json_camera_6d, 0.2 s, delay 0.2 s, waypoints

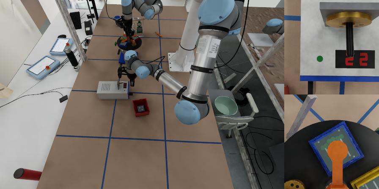R -118 -519 1299, -1 55 83, -66 -63 41, 44. L -75 -73 1155, -1 55 83, -1 -83 55, 0. Camera 1048, 1 -55 -83
{"right": {"position": [-0.118, -0.519, 1.299], "rotation": [-0.752, 0.545, -0.370, -0.659, -0.632, 0.409], "gripper": 0.044}, "left": {"position": [-0.075, -0.073, 1.155], "rotation": [-1.000, 0.001, -0.017, -0.010, -0.832, 0.555], "gripper": 0.000}}

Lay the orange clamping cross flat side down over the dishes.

{"right": {"position": [-0.118, -0.511, 1.310], "rotation": [-0.751, 0.545, -0.373, -0.661, -0.628, 0.412], "gripper": 0.004}, "left": {"position": [-0.075, -0.074, 1.156], "rotation": [-1.000, 0.002, -0.011, -0.007, -0.834, 0.552], "gripper": 0.000}}
